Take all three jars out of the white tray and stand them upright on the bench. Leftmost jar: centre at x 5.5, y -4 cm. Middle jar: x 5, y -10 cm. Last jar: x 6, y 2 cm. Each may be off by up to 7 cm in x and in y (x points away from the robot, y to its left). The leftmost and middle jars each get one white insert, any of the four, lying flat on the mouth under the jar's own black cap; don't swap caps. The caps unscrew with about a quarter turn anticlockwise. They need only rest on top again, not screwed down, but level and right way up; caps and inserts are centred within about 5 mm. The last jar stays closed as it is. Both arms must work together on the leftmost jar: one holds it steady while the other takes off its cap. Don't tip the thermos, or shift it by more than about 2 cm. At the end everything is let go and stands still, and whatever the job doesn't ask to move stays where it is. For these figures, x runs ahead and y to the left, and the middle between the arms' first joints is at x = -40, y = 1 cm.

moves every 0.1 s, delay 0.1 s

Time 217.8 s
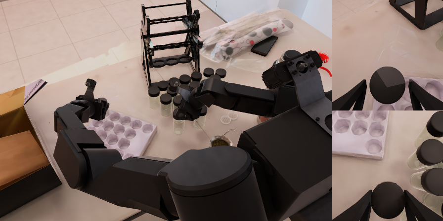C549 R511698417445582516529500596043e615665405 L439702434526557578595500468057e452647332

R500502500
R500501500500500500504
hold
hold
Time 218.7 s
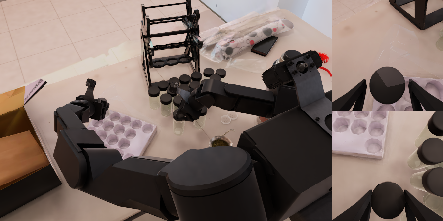C549 R510699417445582516528500596043e615665404 L439702434526557578595500468057e452647332

R500504500
R501505500
R500503500
hold
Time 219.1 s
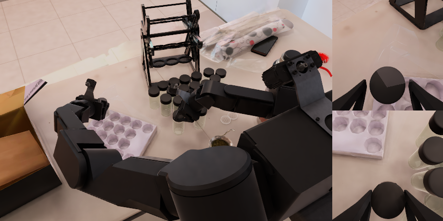C549 R510700417445582516529500596043e615665404 L439702434526557578595500468057e452647332

hold
hold
R500500500500500500490
R500500500500500500515 L500500500499500500460
R500500500500500500515 L500500500499500500460
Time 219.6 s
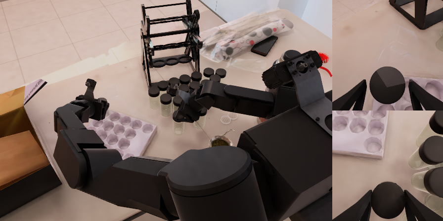C549 R510700417445582516529500596046e615665404 L438702435523557578596501470045e452647332

R500500500500500500511 L505501499499502499460
L506500500500502499460
L506500499500502499460
L506500499500502499460
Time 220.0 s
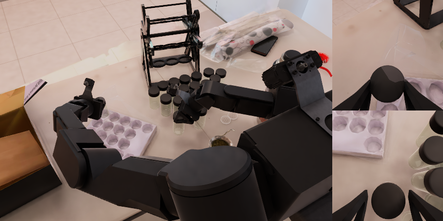C549 R510700417445582516529500596056e615665404 L437702435523558578596501471042e452647332

L506500500
L506500499
L506500499
R503494499 L504486501502503500490
R505489498 L502472502504503501490
R512478497500502501500 L503467503505503501490
R517468496501504502500 L504470504505502501490
R527469499502510503500 L503476502503501501490
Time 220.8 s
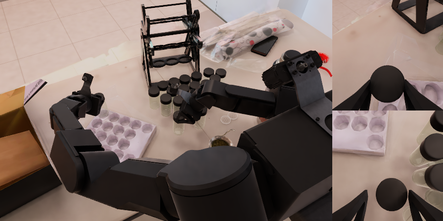C549 R514696415447583517531501595056e617666403 L438693436525556579595503468042e451648329

R531472501503516504500 L500481497
R533476496502517504500 L503476491
R531476494501516505500 L508468488500500500490
R520480498501509504500 L508475491
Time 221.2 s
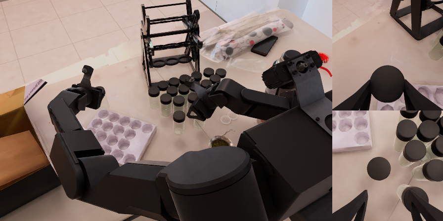C549 R526689415451581532554499584056e623668399 L440685433525558577595501468042e452651325

R518483500502507503500 L515481489503500501490
R522482503502511503500 L522486482
R524483499501512503500e513496500 L531489477501500500490
R515487499501506502500e509493505 L532494480501497500490
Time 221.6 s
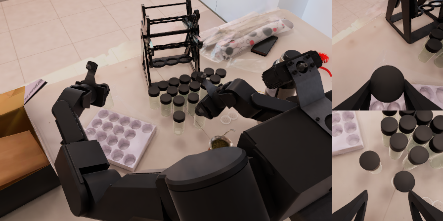C549 R533685415455580539566501575056e627670396 L448681428524559577595500470042e455659318

R505491499 L533493483503494501490
R501491503 L540497483503494500490
R500491503 L534498491
R501491503 L533498492502499499490
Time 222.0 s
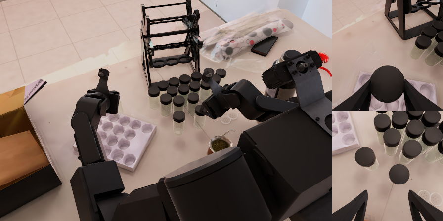C549 R534685414455580540567500574056e628668397 L459682421518559579598499479042e463668309

R501491503e502489513 L528499489501494500490
R501493502e502488514 L540501485502494500490
R501496502 L535505489
L532500490502498499490
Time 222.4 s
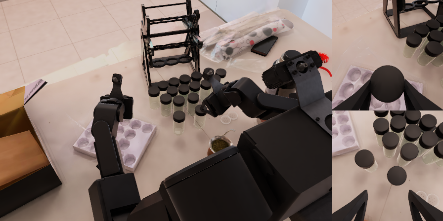C549 R535683415455579541566499575056e629666400 L469685417511560579599499487042e472676304

L529496489502494500490
L542497485503495499490
Re500492509 L547504482502496498490
Re500490511 L543502482502495499490
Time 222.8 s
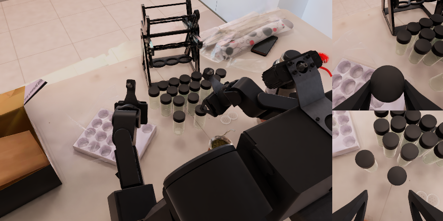C549 R534683414454579540566501575056e628666401 L478685412501559581600501498042e483682299

R501499502 L541499483502494499490e543517486
L543499484502495498490e546515487
L544499484502494498490
L541499483502494498490
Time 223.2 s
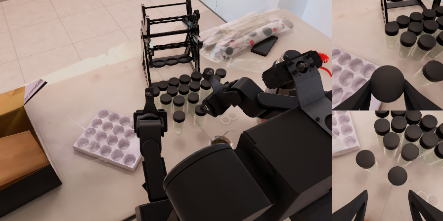C549 R534683415454579541566499575056e628664403 L490687406491559580600502509042e498687294

Re500492509 L537509486502496498490
Re500490510 L528517489502497499490
R501498502 L521522491500498498490
L514516494
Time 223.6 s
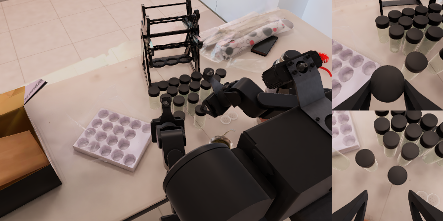C549 R535683415454579541566499575056e628662404 L501691401487557581599501515042e509689289

L509516498
L504515500
Re499492508 L505519498e497499496
Re498491509 L505518497e496499495
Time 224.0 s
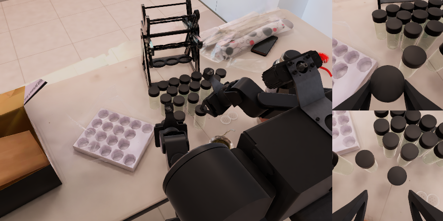C549 R535684414454579540566501575056e628661405 L502696401487556582599500516042e511689287

R500498502 L504515497
L500514496
L501514496
L501514495
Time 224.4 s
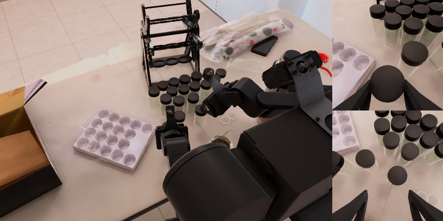C549 R535683415454579541566499575056e628660407 L502699402487556582599500515042e510689286

L501514495
Re498493507 L501511496
Re499494506 L501509496
L501506496
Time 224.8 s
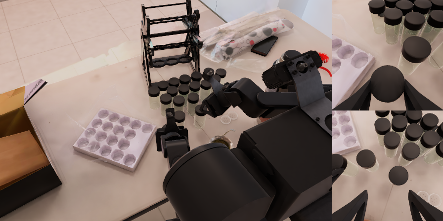C549 R534683415454579540566500575056e628659407 L503701402488557581599500515042e510689286

L501505496
L501505496
L501505496
L501504497
L501502499
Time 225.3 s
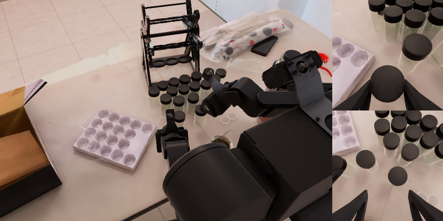C549 R534683415454579541566500575056e628658408 L503702401488557581599500515042e510689285

hold
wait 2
L500500500500500500517
L500500500500500500517
L499500500500500500516
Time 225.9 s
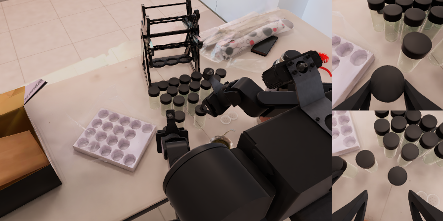C549 R535683415454579541566500575056e628658408 L503702401488557581599500515054e510689285

hold
hold
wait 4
L500494498
L500487497
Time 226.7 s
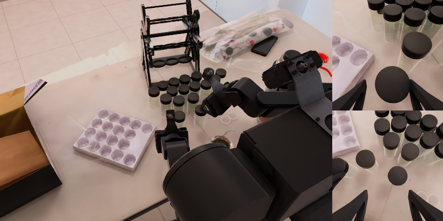C549 R535683415454579541566500575056e628658408 L503703400488558580599500515057e510689285

L500470491
L500457486
L498452471503499501500
L495454459503499500500
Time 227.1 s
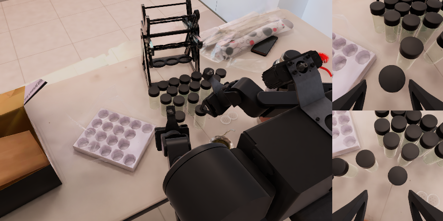C549 R535683415454579541566500575056e628658408 L503691395488559580599501515057e509689282

L495471469
L496484488503499501500
L500494500
L500496501
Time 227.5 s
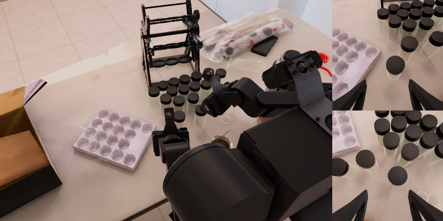C549 R535683415454579541566500575056e628658408 L502685387488558580599500515057e509688276

L500496501
L500496501
L500496501
L500497501
L500498501
hold
